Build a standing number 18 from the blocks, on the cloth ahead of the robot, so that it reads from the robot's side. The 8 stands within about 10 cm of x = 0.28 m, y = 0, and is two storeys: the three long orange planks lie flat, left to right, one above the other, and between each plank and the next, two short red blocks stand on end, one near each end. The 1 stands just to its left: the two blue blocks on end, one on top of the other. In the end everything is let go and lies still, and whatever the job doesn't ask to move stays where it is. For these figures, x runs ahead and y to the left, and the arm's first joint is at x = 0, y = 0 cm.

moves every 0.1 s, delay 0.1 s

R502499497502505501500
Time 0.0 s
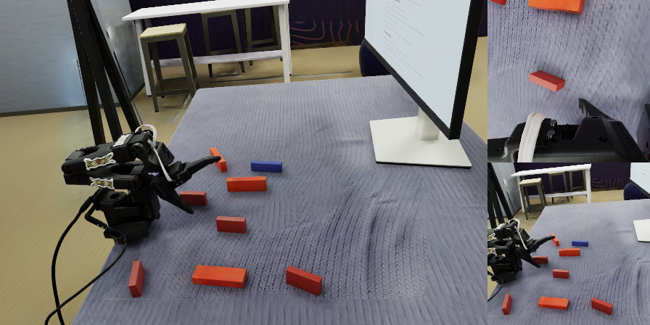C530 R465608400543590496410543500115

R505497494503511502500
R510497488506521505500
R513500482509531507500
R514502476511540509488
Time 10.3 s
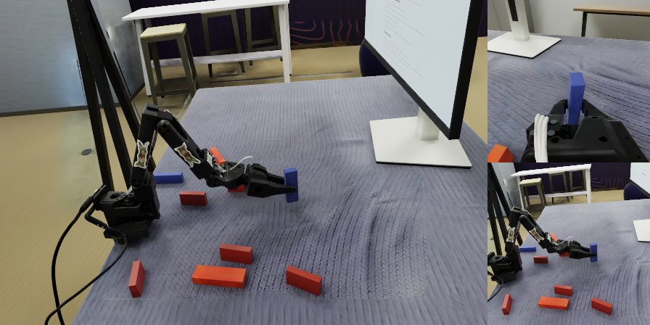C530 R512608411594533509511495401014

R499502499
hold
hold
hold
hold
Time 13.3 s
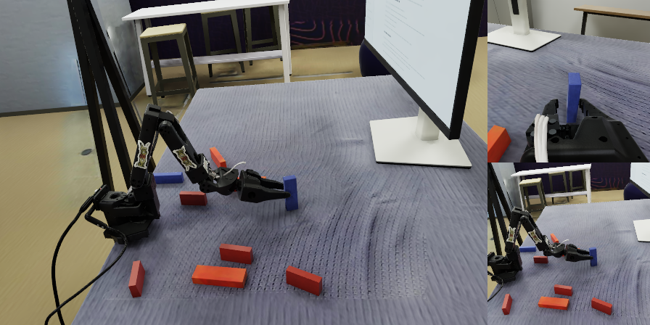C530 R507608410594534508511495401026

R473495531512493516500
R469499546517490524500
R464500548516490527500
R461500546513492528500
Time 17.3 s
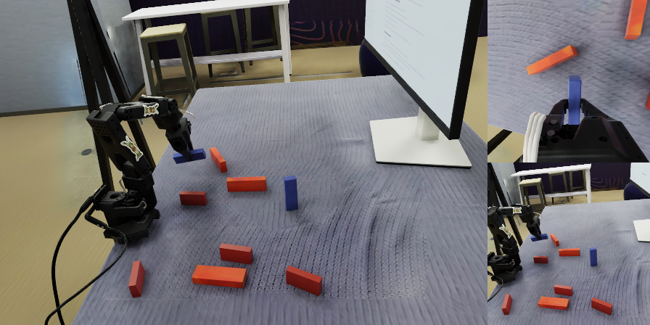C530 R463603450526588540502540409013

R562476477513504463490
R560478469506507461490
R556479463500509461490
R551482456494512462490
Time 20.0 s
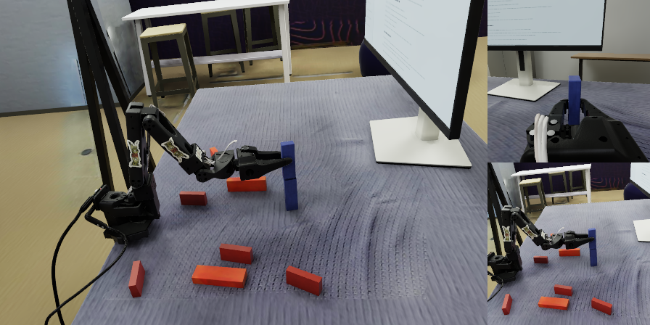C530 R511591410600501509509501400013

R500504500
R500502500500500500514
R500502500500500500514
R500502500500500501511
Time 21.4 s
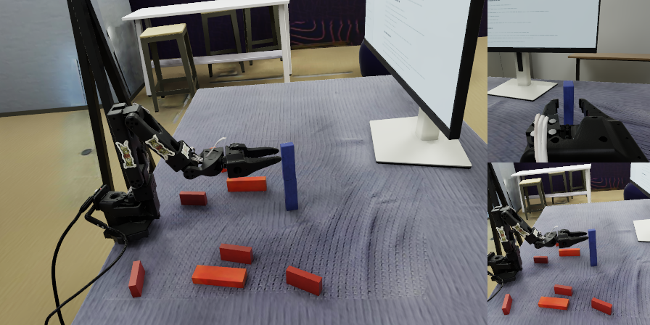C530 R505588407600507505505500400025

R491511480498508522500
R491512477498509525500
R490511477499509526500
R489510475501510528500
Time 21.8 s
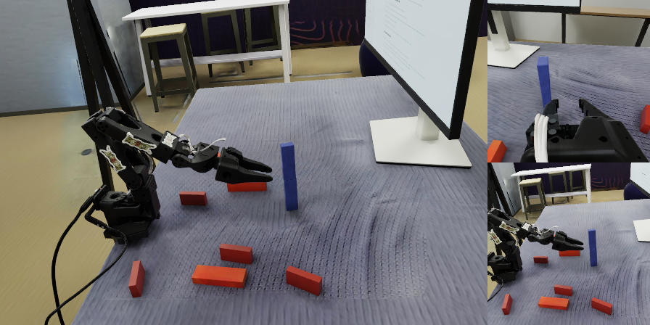C530 R500594397589545492493497400025

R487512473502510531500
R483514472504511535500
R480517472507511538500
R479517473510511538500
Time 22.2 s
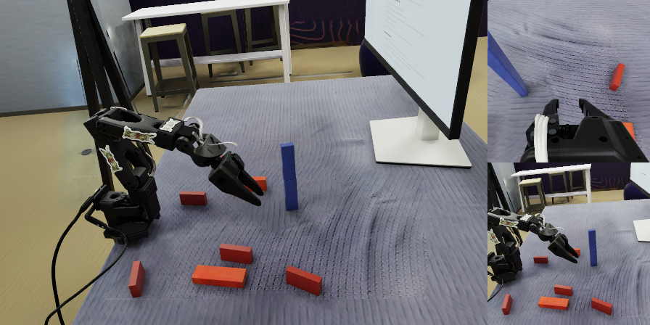C530 R493600386553583484480495402025

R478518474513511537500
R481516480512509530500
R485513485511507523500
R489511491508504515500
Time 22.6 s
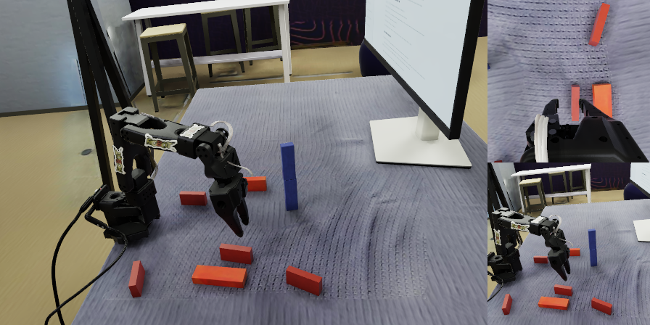C530 R485607377509600496468499405025

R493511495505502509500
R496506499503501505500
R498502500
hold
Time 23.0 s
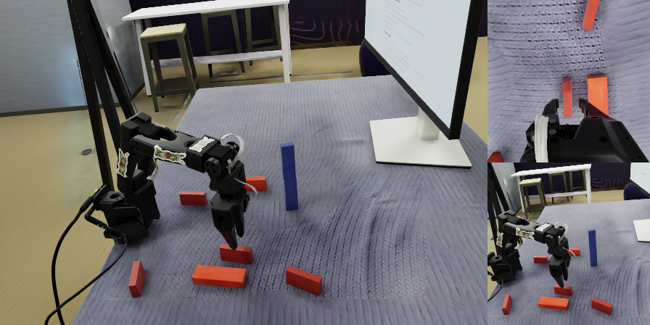C530 R484609375501600500466500406025

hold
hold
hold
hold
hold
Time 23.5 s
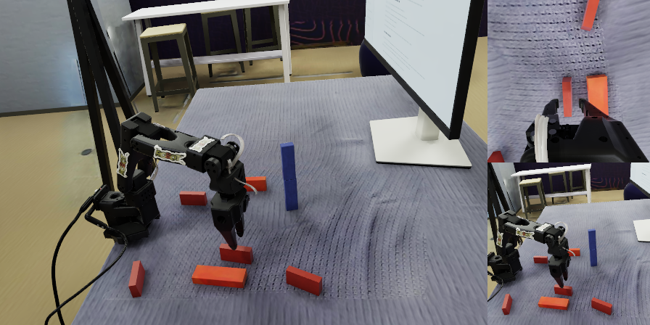C530 R484610375501600500466500406025

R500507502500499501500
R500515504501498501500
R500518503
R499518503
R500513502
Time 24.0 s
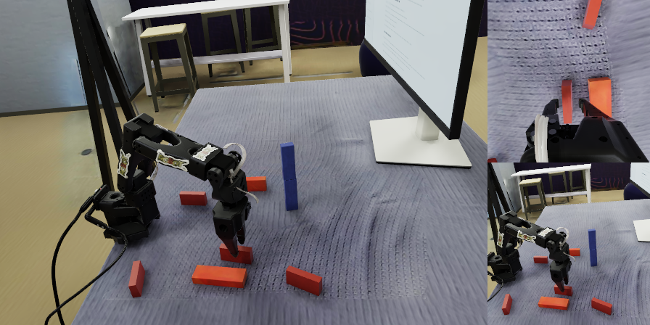C530 R484615375501600500466500406025

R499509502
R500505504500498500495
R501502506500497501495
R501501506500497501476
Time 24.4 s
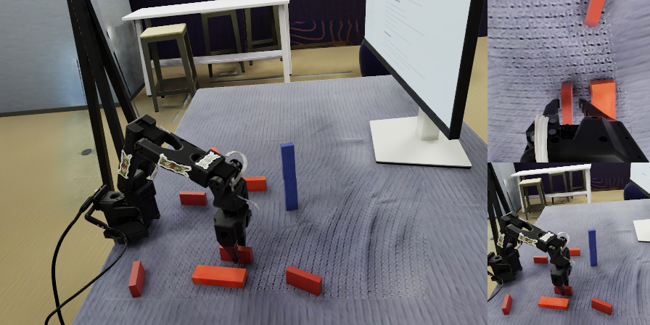C530 R483617375500600500466500406022

R502501506500497500479
R502501505500497500489
R501501505500497500489
R501493504500498500489
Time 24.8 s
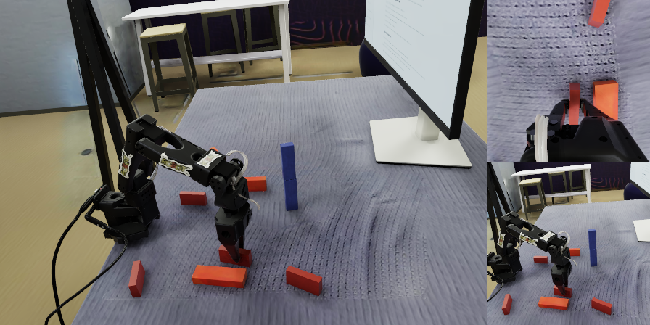C530 R484617376500600500468500405012

R502485504
R506489504500497499490
R510497505499495498490
R506500505500496499490
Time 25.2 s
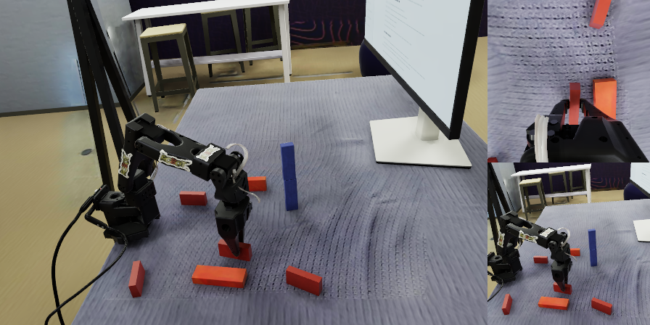C530 R485614377500600500470500405012

R502501503
R502500502
R502499503
R501499503
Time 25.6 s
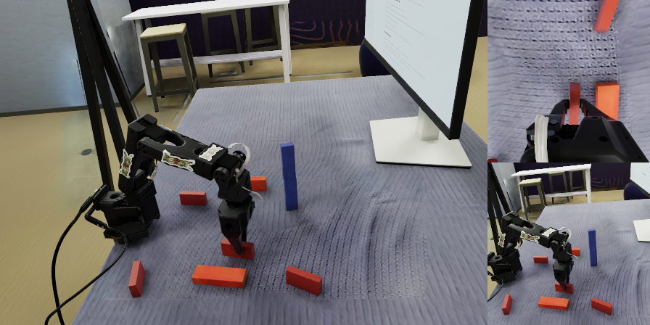C530 R485615377500600500471500404012

R501500503
hold
hold
hold
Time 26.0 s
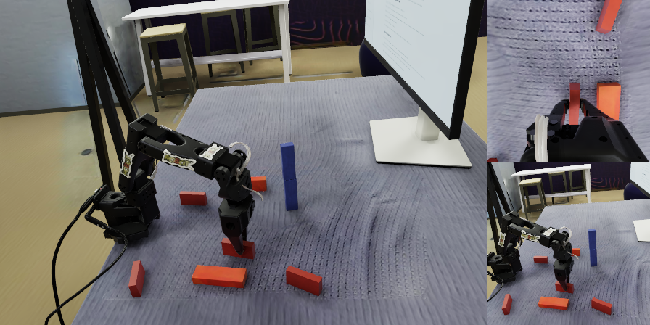C530 R485615378500600500472500404012

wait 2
R501502500
R502504500
R501506501
R501507501
R500505500
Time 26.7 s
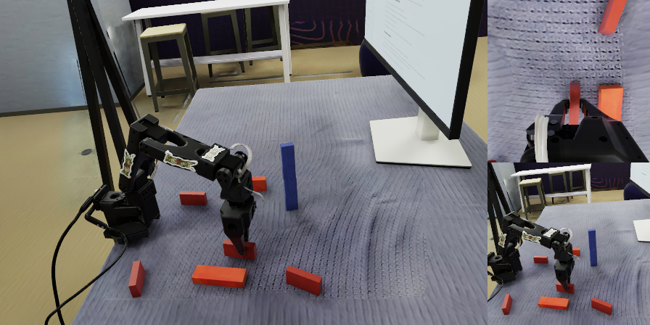C530 R486616378501600500472500404012

R499505500
R499503499500502500515
R498502498500502501515
R498501498500502500512
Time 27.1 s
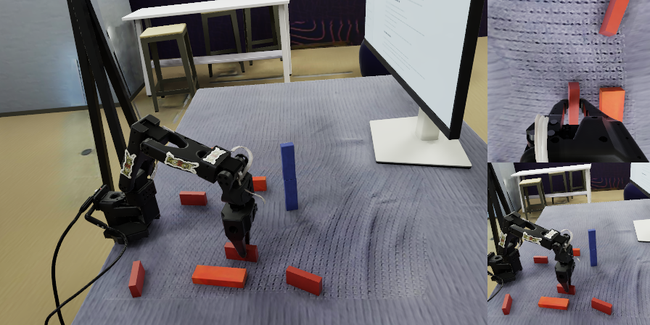C530 R486617378501600500472500404023

R498501498
R499501498
hold
hold
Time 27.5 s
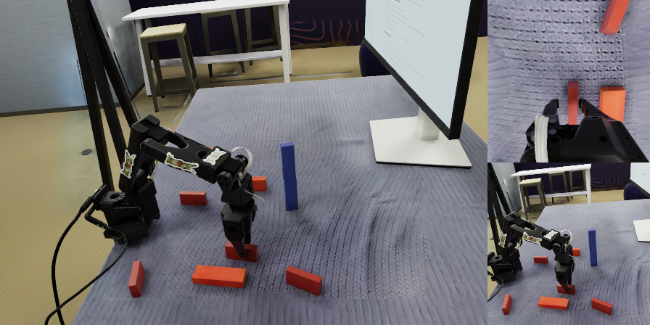C530 R486617378500600500472500404025

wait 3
R499498499
R499496497500501500500
R499487497
R499478498
R493481484499500498505
R483490472499499499505
R477498468500500500521
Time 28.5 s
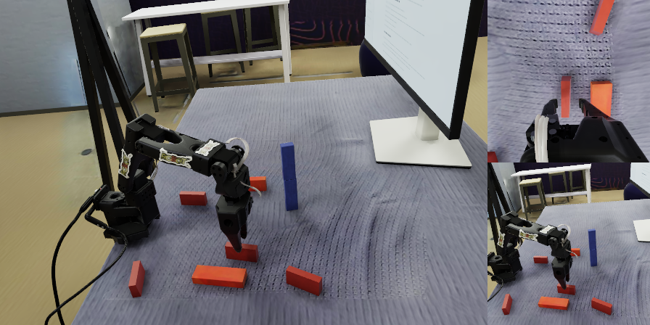C530 R483611372500600500473500404029

R475502470500499500519
R481505479500500500512
R488506488
R494504495
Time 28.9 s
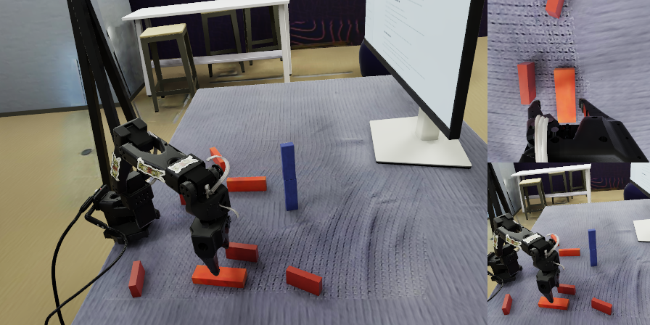C530 R476612363501600500475500403047

R496501498
hold
hold
hold
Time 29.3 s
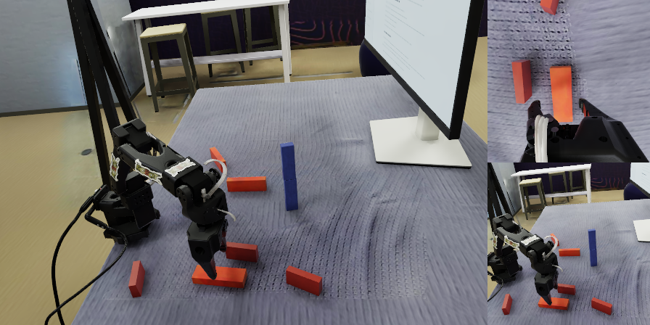C530 R475612363500600500475500403047

hold
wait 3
R500506500501499501500
R500512500
R499514501
